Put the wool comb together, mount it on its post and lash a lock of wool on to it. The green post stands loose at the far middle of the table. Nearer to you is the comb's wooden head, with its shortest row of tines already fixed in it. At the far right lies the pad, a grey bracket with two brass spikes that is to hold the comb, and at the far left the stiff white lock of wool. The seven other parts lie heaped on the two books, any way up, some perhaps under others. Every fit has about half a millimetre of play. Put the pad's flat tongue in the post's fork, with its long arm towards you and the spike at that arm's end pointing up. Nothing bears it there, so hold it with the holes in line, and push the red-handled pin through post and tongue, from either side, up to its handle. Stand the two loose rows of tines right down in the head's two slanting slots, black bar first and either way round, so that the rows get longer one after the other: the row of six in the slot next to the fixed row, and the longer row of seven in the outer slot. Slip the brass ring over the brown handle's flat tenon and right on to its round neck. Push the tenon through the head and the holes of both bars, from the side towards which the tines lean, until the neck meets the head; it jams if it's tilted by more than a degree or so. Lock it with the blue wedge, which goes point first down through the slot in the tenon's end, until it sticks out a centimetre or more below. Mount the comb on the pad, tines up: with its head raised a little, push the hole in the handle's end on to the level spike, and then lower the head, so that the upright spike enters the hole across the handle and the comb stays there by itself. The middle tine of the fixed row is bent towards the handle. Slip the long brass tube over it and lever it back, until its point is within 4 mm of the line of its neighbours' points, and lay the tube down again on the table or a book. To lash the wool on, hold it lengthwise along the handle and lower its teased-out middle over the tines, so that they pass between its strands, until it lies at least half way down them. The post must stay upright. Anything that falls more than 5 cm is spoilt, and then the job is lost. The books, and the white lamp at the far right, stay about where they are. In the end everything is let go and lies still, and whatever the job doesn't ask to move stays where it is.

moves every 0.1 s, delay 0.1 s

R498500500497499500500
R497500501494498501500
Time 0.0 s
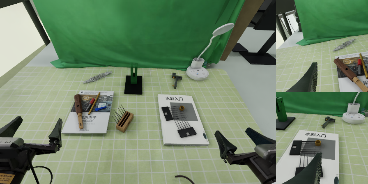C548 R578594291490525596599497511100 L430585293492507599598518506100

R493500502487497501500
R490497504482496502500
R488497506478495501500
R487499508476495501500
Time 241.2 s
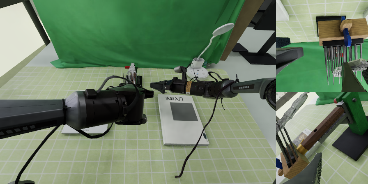C548 R523604355415531543553552567099 L494586327498564577400496501022

L502507498
L503505499
L502504500
L502503500
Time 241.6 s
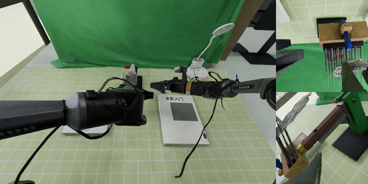C548 R523604355415531543553552567099 L494587327499565576400496502022

L502503500
L502503500
L501503500
L501502500
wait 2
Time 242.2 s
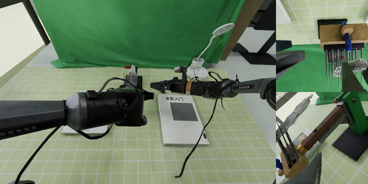C548 R523604355415531543553552567099 L495588326499565576400497502022

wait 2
L499500500498500500490
L498501500497500499490
L499502499494500499490
L500502498493501499490
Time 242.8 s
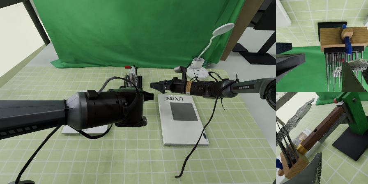C548 R523604355415531543553552567099 L495589326500568573400498502022

L501501497491501500490
L501501497491501500490
L501501497491500500490
L500502497492500500490
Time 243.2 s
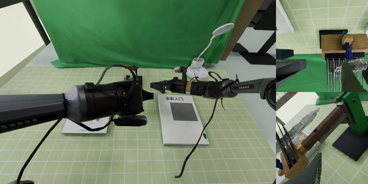C548 R523604355415531543553552567099 L495591325501575566400499502022

L500502497494500501490
L499502497496500501490
hold
L499498500
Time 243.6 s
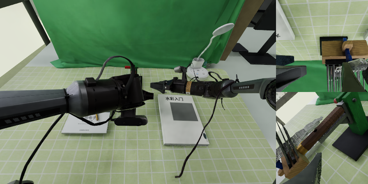C548 R523604355415531543553552567099 L495592324501579562400499503022

L499498500
L499498500
L499498500
hold
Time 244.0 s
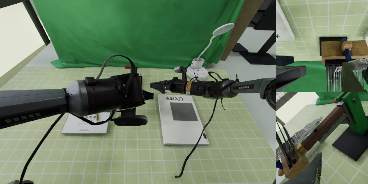C548 R523604355415531543553552567099 L495592324500579561400499502022

hold
hold
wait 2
L500500500501500500514
L500500500501500500514
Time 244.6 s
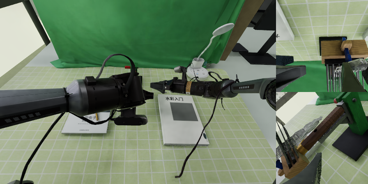C548 R523604355415531543553552567099 L495592324500579561400498502022

L500500500500500500512
hold
hold
hold
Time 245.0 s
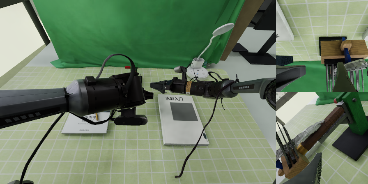C548 R523604355415531543553552567099 L495592324500579561400498502035

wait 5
L500496497
L501492494
L500483487
L500473480
L500467476
L499466474
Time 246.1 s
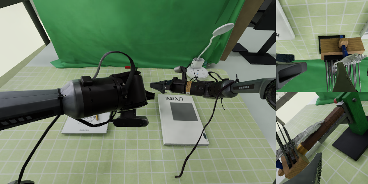C548 R523604355415531543553552567099 L495586319499579562400497502035

L499473478
L499480483
L499488490
L499493494
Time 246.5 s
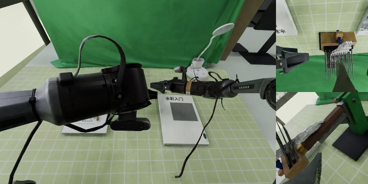C548 R523604355415531543553552567099 L495580315499578562400497502035

L500495496
L500495497
L500495497
L500495497
L500496497
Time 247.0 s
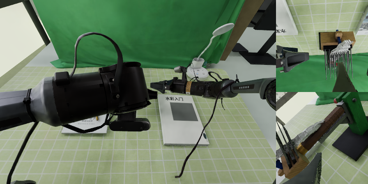C548 R523604355415531543553552567099 L495579314500578562400498502035

L500498498
hold
hold
hold
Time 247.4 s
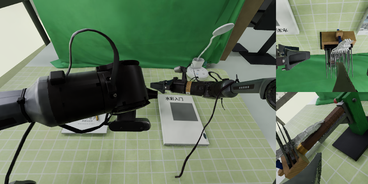C548 R523604355415531543553552567099 L495578314501579562400499503035

hold
hold
hold
hold
